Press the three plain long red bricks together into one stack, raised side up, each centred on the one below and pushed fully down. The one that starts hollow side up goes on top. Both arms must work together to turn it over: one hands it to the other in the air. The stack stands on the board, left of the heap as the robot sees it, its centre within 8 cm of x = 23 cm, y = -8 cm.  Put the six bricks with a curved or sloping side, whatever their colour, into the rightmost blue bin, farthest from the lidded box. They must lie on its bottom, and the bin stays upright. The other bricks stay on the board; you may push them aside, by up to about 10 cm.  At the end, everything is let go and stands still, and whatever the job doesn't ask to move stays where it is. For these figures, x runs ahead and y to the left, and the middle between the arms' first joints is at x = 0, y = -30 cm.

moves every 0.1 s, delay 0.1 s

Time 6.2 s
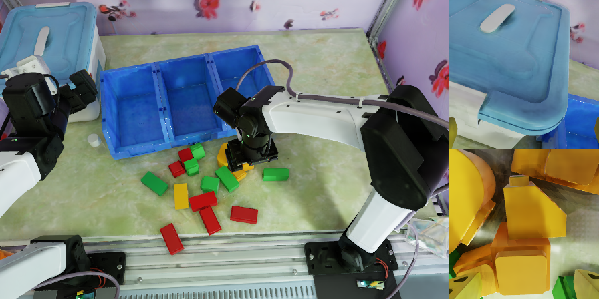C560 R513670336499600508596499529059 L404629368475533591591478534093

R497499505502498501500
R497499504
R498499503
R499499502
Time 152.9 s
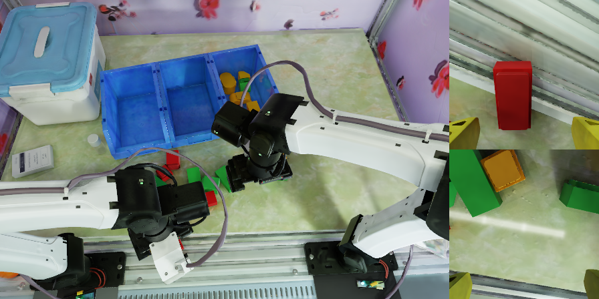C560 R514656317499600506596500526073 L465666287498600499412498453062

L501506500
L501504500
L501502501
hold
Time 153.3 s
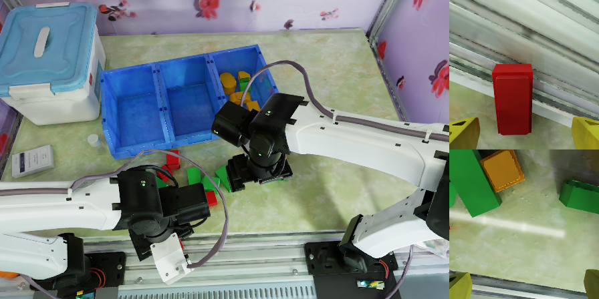C560 R515656317499600506597500526073 L465667287498600499412498453062

hold
hold
hold
L501507504
L502514508500499500500
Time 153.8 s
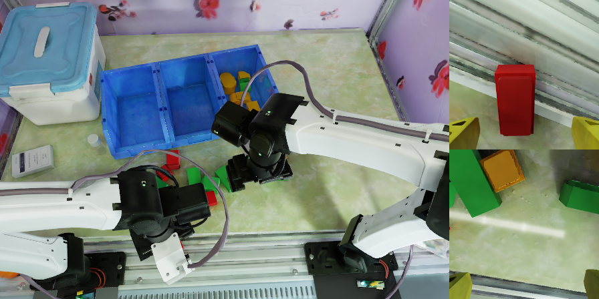C560 R515656317499600506597500526073 L465667287499600500412499453062

L503519509
L505520509
L506517507
L506515506
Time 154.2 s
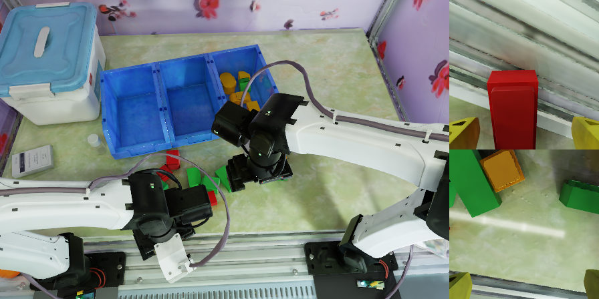C560 R515656317499600506597500526073 L465673288496600499412496453062

L505511505
L505509505
L504505504
L503502504
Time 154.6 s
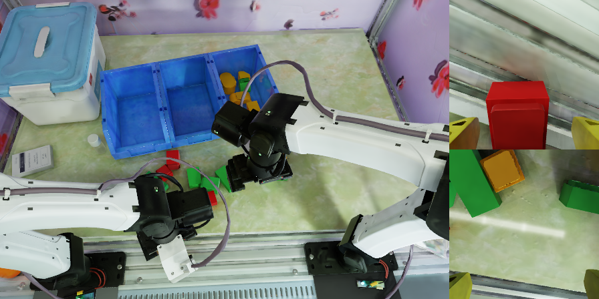C560 R515656317499600506597500526073 L466678289498600499412498453062

L502501503
L502500503
L502500503500500499460
L502501503500500499460
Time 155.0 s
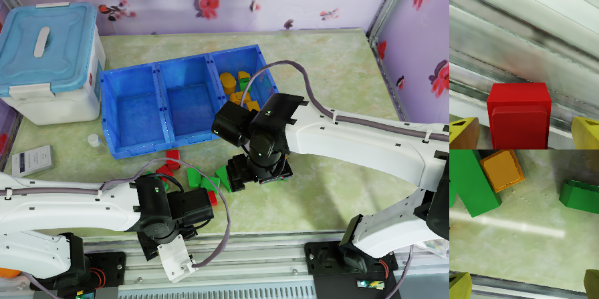C560 R515656317499600506597500526073 L466678289498600499412498453043

L501501503500500499460
L500500503500499500469
L500500502500499500469
L500500502500499500469
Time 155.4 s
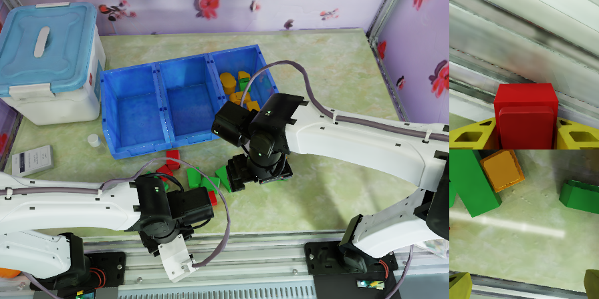C560 R515656317499600506597500526073 L466678289499600499411498454031

L500500502
L500500502
L500500502
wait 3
L500493502
L500487502
L500474502
L500462501501499500490
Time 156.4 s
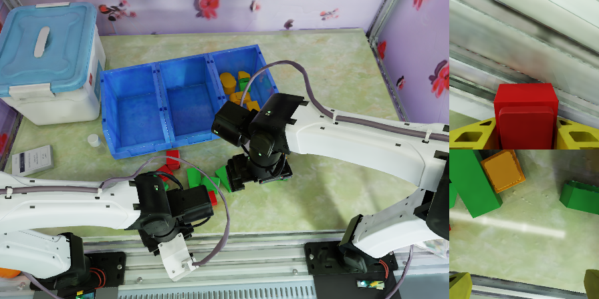C560 R514656317498600506597500526073 L466677289499600499412498453031

L495453505501492499490
L487452509500484500490
L474458514499478502490
L468464516498475503490
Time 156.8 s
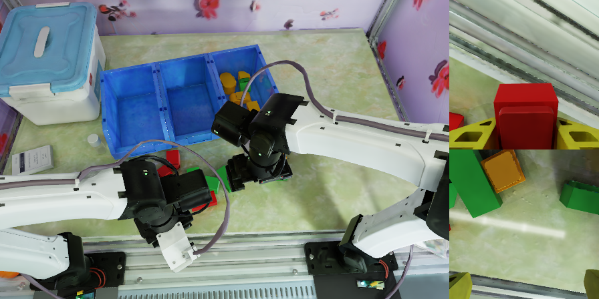C560 R514656317498600506597500526073 L467667293502600500416502446031

L465470517498475503490
L465473517498475502490
R492499498501500499500 L466476518498475502490
R485497496 L467478518499476501490
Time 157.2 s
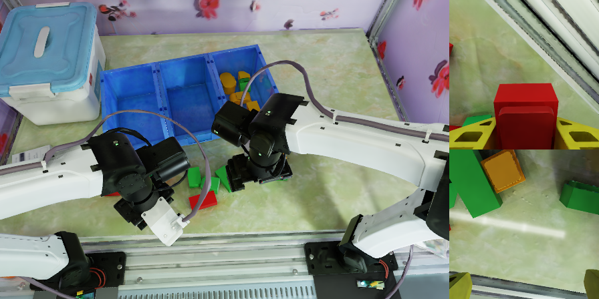C560 R514656317498600506597500526073 L455660302500600499436500423031

R474496494 L468481519499476500490
R463494494502502499500 L468483519499477500490
R458493494502503498500 L469486519500477500490
R458494494502504498500 L470488519500478500490
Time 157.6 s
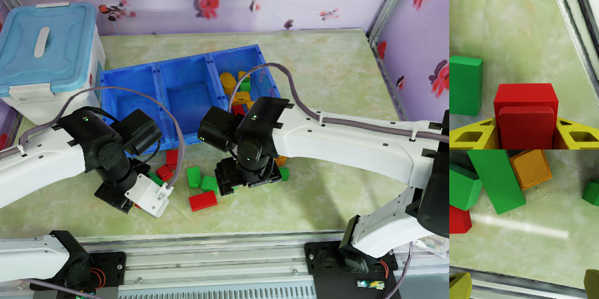C560 R505655314497600506596502527073 L444658311499600498461498408031

R461497494501504497509 L471491519500479499490
R463499493500504496509 L471494520500479499490
R466503494500503495513 L475499519500481500490
R470505493499502495509 L481503518501484500490
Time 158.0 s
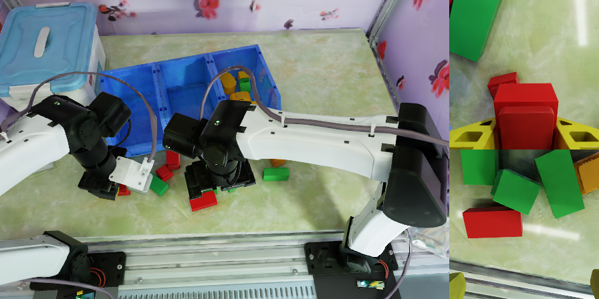C560 R490654312495600507597503526085 L433659317499600497487497401031

R481505494499501495505 L490502514502490499490
R488509496499501495500 L494506512503490499490
R491512496499501495500 L496510509502490499490
R490513496499501495500 L497512506501490500490
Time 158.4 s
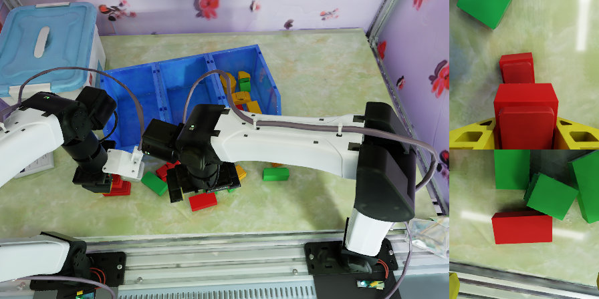C560 R485656312496600506597503525090 L429661321500600498496498400031

R491514497500500496500 L499511504501492500490
R493512498 L501509503502495500490
R494511500 L501508502501496500490
R494513500 L501507501501497500490
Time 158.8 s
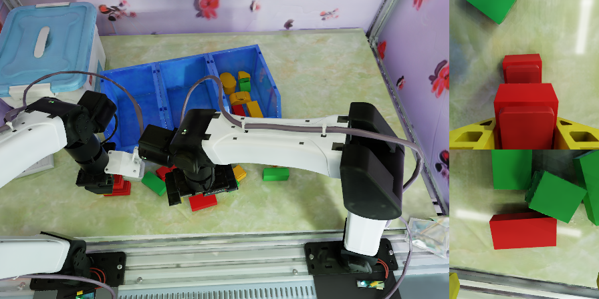C560 R484659311498600505597501525090 L429666321500600498501498400031

R496516500 L501507501501497500490
R498519499 L501507501501497500490
R500519499500501497500 L501506501501497500490
R500517499500501497500 L501503501501497500490
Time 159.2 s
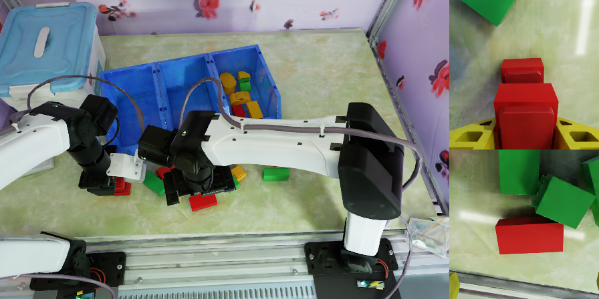C560 R483661312497600506597502525090 L429668321500600498502498400031

R500513499500501497500
R499511499500500497500
R500510499500500497500
R500511499500500496500
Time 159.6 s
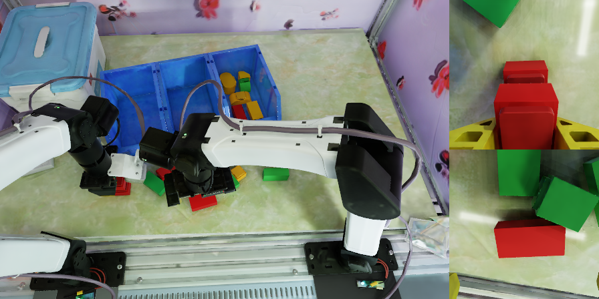C560 R483661312496600506597502525090 L429669322500600499503499400031

R500511499500500496500
R500509499500500497500
R500504499
hold
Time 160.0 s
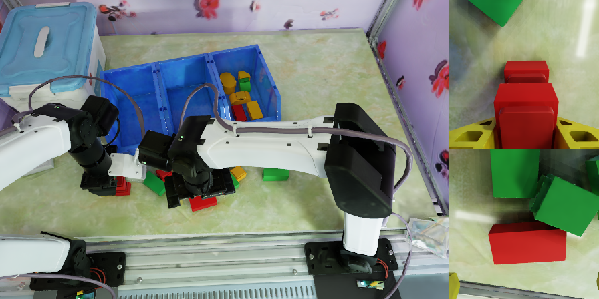C560 R483664311499600505597500525090 L429669322500600499505499400031

hold
hold
hold
hold
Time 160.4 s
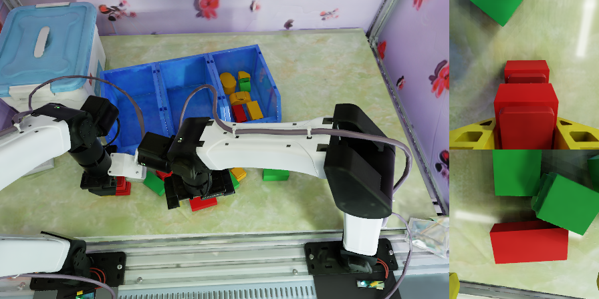C560 R483664311499600505597500525090 L429669322500600499505499400031

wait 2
L501502499
L503504498500499500490
L504507498
L505506500
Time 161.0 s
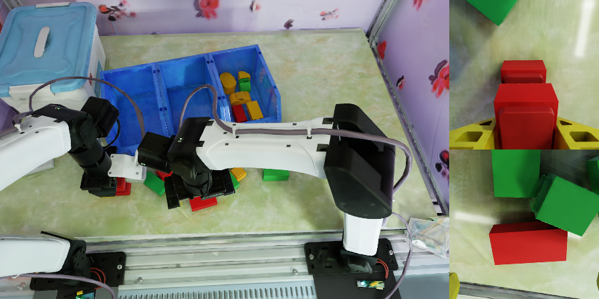C560 R483664311499600506597499525090 L429669321499600498505498400031

L504506502
L503507504
L503506504
L503504504
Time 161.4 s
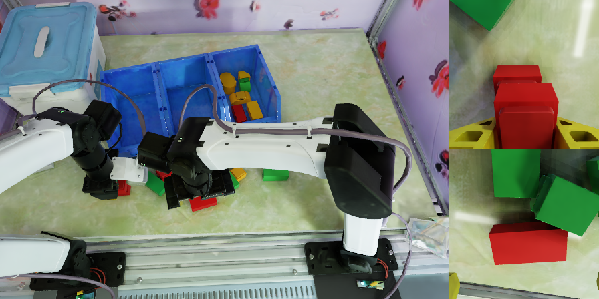C560 R483664311499600506597499525090 L429671320499600498506498400031

L503503504
L503503503
L503503503
L502503502
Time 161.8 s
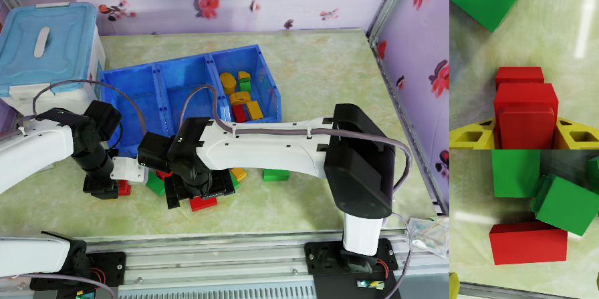C560 R483664311499600506597499525090 L429671321499600499506499400031

L502503502
L501502501
hold
hold
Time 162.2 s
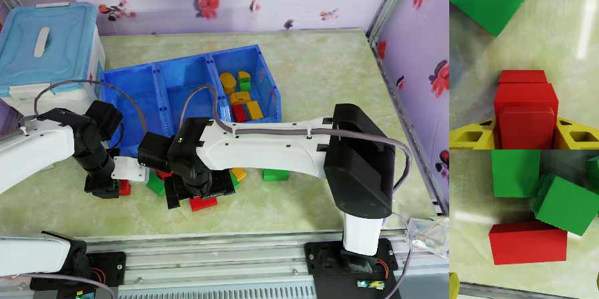C560 R483664311499600506597499525090 L430671321500600499506499400031

hold
L499499501500498500490
L497496502500497500490
L497495502500497500490
L497494502
L497494502
L497494502
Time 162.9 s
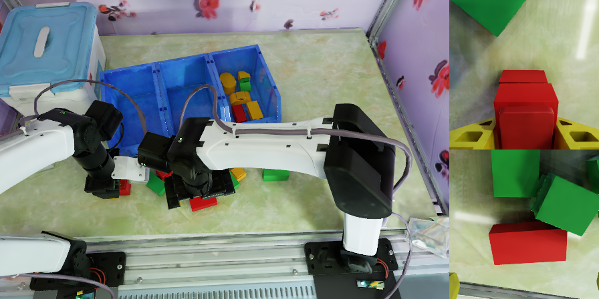C560 R483664311499600506597499525090 L430671321500600499507499400031

L497494502
L497494502
L497494502
L498494501
L499494500
L500496499
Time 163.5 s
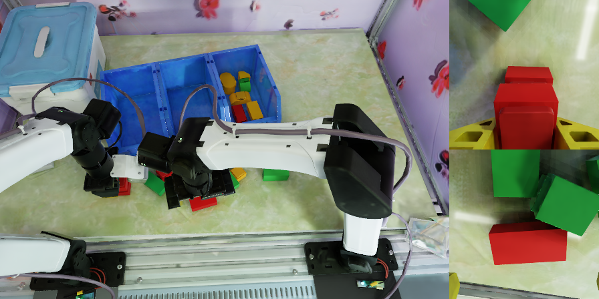C560 R483664311499600506597499525090 L429670322500600500508500400031

L499498498
L500499498
hold
hold
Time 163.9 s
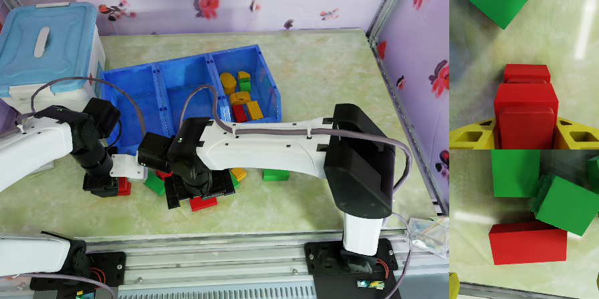C560 R483664311499600506597499525090 L429670322499600499508499400031

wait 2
L502502500
L503504499
L503506499
L502507500
L502507500
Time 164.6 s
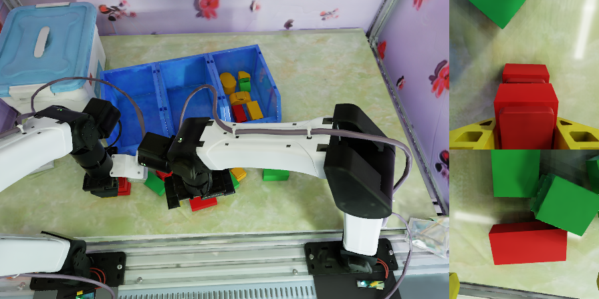C560 R483664311499600506597499525090 L429670321499600499509499400031

L502507500
L502507500
L502507500
L501506500
L501505500
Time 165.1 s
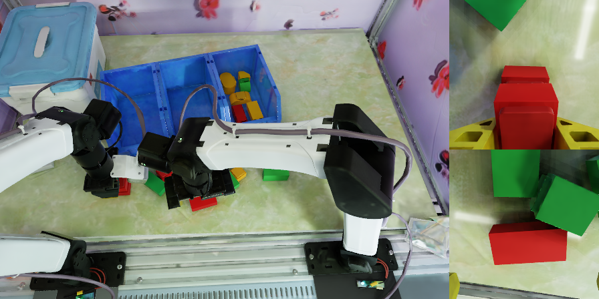C560 R483664311499600506597499525090 L429671321499600499509499400031

L501503501
hold
hold
hold
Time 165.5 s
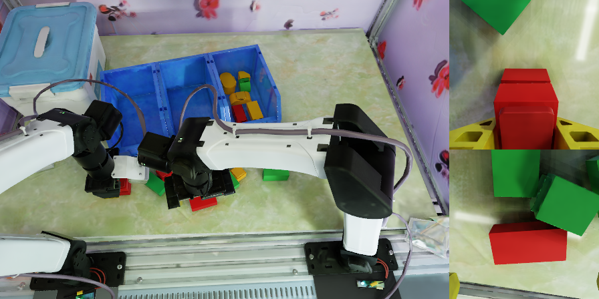C560 R483664311499600506597499525090 L430671322500600500509500400031

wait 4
L499503499
L500505499499498500490
L500507499
L500508499
L500509499
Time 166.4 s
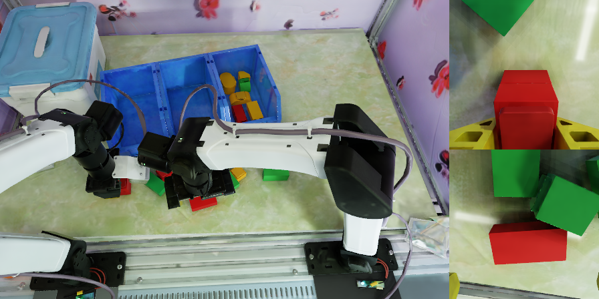C560 R483664311499600506597499525090 L430672322500600500510500400031

L500510499
L499512498
L499514497
L499514497
L499514497
L499513497
L499513497
L499513497
L499513497
L499508497
L499503497
L499499497
L499495497
L500492499
L500490499
L500490499
L500490499
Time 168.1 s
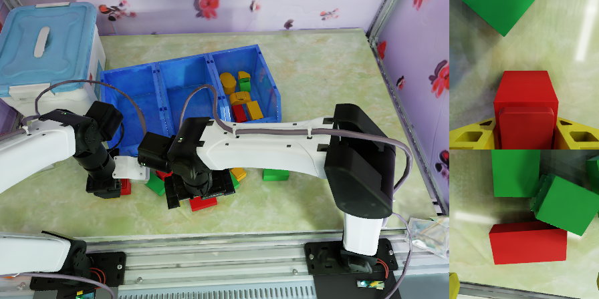C560 R483664311499600506597499525090 L430672322500600499510500401031

L500490499
L500490499
L500491500
L500493501
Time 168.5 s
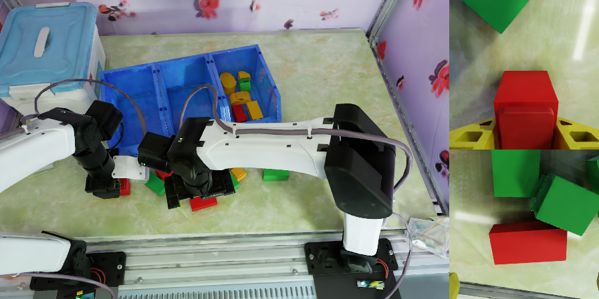C560 R483664311499600506597499525090 L429671321499600498511498401031

L500496500
L500497501
L500498501
L501499502
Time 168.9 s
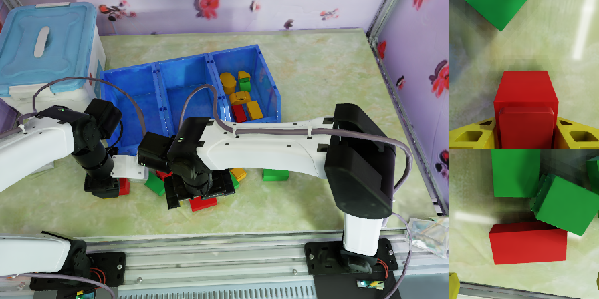C560 R483664311499600506597499525090 L429670321499600498511498401031

hold
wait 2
R500507498
R501514497500499500500
R501513497
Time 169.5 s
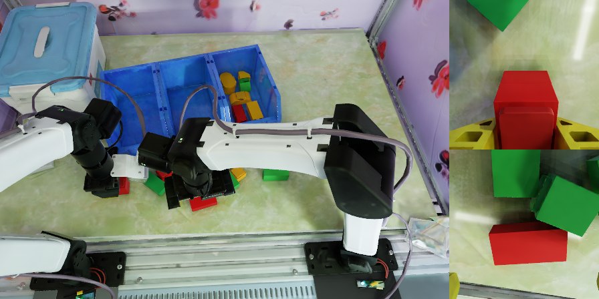C560 R483665311499600506597499525090 L429670321499600498511498401031

R499513498
R496512499
R497514499
R498514500
